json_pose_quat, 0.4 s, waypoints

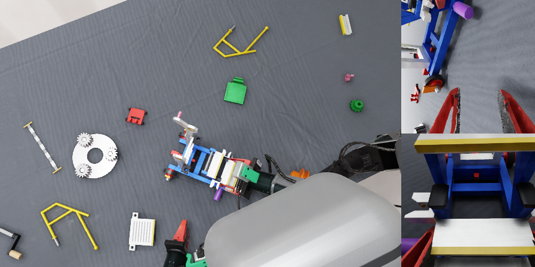R 265 -44 48, 64 59 -49, 67 -74 -1, 72. L 179 134 53, 59 -54 -61, -64 15 -75, 31. Camera 217 68 923, 21 -10 -97, -44 -90 0
{"right": {"position": [0.265, -0.044, 0.048], "rotation": [0.188, -0.807, -0.309, -0.466], "gripper": 0.072}, "left": {"position": [0.179, 0.134, 0.053], "rotation": [0.110, -0.492, 0.749, -0.430], "gripper": 0.031}}

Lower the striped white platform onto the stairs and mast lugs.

{"right": {"rotation": [0.189, -0.808, -0.309, -0.464], "gripper": 0.032}, "left": {"position": [0.173, 0.164, 0.052], "rotation": [0.141, -0.425, 0.803, -0.394]}}
